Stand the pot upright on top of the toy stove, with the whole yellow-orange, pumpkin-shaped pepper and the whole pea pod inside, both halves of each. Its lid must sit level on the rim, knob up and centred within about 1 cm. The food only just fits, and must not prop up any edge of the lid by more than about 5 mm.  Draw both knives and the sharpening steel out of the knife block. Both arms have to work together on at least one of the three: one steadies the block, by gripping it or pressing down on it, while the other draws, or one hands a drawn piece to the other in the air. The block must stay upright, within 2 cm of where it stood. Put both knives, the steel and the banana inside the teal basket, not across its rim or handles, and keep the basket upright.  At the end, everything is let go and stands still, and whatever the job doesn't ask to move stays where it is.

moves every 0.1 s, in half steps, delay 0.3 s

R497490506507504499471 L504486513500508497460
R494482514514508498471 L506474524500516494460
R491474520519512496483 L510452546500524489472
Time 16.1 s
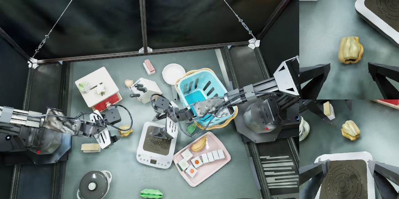C567 R502699306424563487487465407063 L465709302545588517456505589063

R482462516522510506500 L510458537498512489491
R478450520531510507500 L513450543496514487500
R476446530538512503500 L517438547498526486500
R476448536540518498500 L519426564496530484500
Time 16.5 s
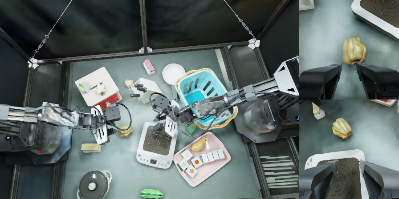C567 R503700310427569496478470407034 L465706306547588512469503595023

R482460525525514501500 L517442547495514486500
R484462524524514499500 L517444544493518487500
R482460531531518498500 L517438547496530487500
R480454538535522497500 L518430566495534486500
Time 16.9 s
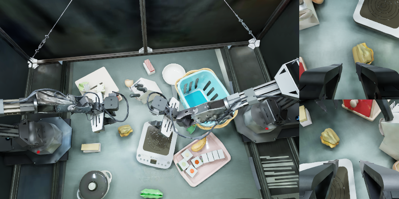C567 R501695316429569518469492405034 L465698316552586502488504599022

R480452538538522497500 L519428567495534486500
R482460525527514499500 L517446544495520489500
R482460525527514499500 L521450543498522489500
R482454531531518498500 L527448549499532487500
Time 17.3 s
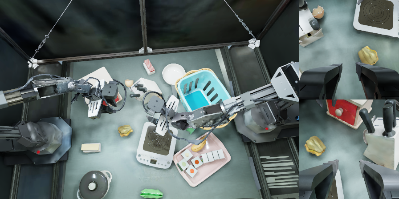C567 R499690322436566539458512410034 L467690324555583488512506599022

R480450538537522498500 L533444565498538486500
R480448538540522498500 L537444569498538486500
R479458542540522498500 L545450565498538486500
R479466545540524498500 L550454563499540484500
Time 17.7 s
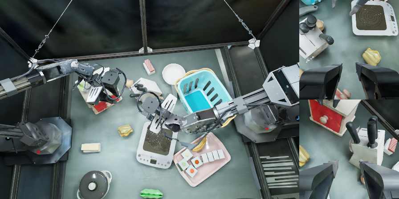C567 R498686328443559557449529419034 L470684331555580476532507594022

R479476536533520500500 L556464563499540484500
R479480528525514501500 L559470563499540484500
R485480514514508503500 L563476562499542484500
R491480505508504506500 L560478556499540484500
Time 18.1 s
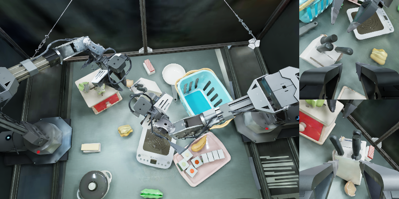C567 R495684335454547576442548435034 L478679342551576460556506583022

R494476503504502507500 L543478540499526487500
R493478501501500507500 L533484529502524487500
R494478500501500507500 L532488525502524487500
R494478500501500507500 L532492522502524487500
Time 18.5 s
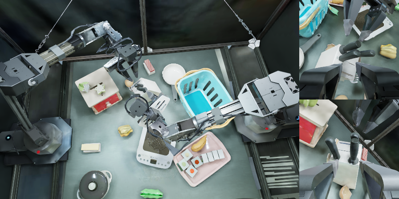C567 R494684336457543579441553439034 L487680350543573447574504567022

R494478500501502507500 L522484512500516489500
R494478500501502507500 L514486503502512490500
R494478500501500507500 L511488500502510490500
R494478500501500507500 L511490498502510490500
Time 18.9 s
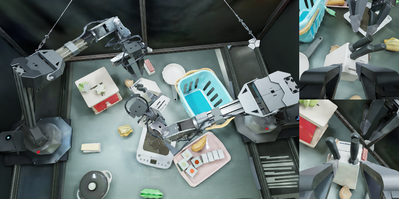C567 R494684336457543579441553439034 L491683355539571442582502557022

R494478500501500507500 L511488498502510490500
R496478501501502507500 L510484496503508492500
R496478501501502507500 L507482496503504492500
R496478501501502507500 L506482497502502493500
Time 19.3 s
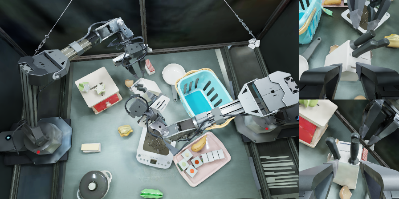C567 R494684336457543579441553439034 L491686355537570439585501552022

R494478500501500507500 L503484497502502493500
R494478500501500507500 L500484497
R494478500501502507500 L500484497
R496478501501502507500 L502480496
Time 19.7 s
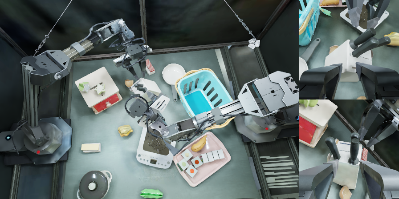C567 R494684336457543579441553439034 L491687354536570439586499550022

R496478501501500507500 L503480494
R494478500501500507500 L502478496
R494478500501502507500 L503476497
R496478501501502507500 L503476497
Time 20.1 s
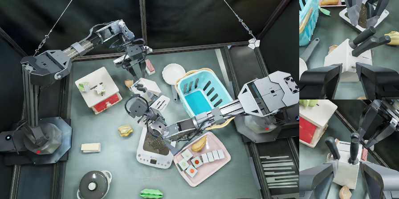C567 R494684336457543579441553439034 L491688354536570438587499550022

R496478501501500507500 L503476497
R494478500501500507500 L503476497
R494478500501502507500 L503476497
R496478501501502507500 L503476497
